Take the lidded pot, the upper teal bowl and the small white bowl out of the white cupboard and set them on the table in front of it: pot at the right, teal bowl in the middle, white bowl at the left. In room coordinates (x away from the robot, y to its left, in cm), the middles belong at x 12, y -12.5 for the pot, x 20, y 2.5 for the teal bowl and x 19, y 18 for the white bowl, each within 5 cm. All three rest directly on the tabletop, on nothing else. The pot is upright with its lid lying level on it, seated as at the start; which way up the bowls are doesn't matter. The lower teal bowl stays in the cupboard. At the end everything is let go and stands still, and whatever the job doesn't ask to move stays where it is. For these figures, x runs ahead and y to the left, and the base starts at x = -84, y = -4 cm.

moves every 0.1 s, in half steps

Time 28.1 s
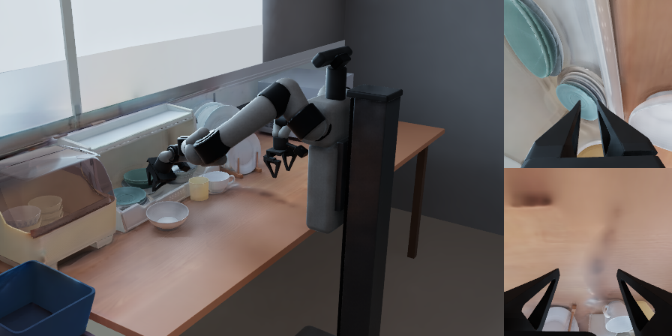C519 R528687765503600497441500419089e609627780 L414685729456585528557551435026e474619638

L490468616503484488500e490544606
L502472605504484485500e498536600
L513476594504484485500e503528594
L519478580504486485500e507520581
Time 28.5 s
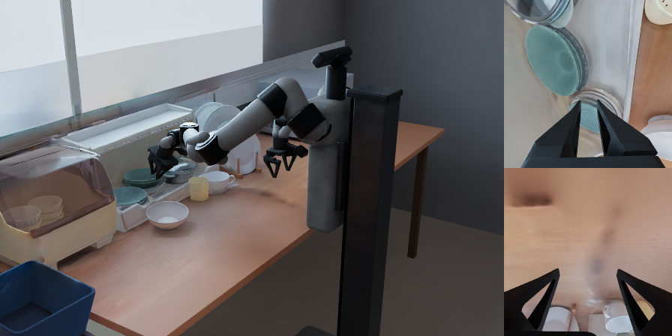C519 R528687765503600497441500419089e609627780 L415682747463590523569544442026e473626656

L521480566504490485500e509514567
L514482547502492489500e509508550
L505486528503494493500e505504531
L498490514503494498500e503502515
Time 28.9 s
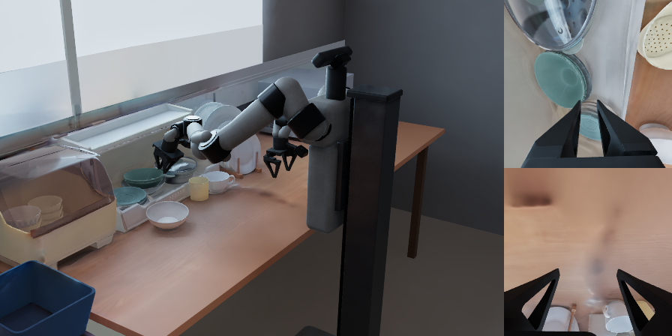C519 R528687765503600497441500419089e609627780 L419681755469592522574538445026e475627664

L490492503
L490492500
L491490501
L491490501
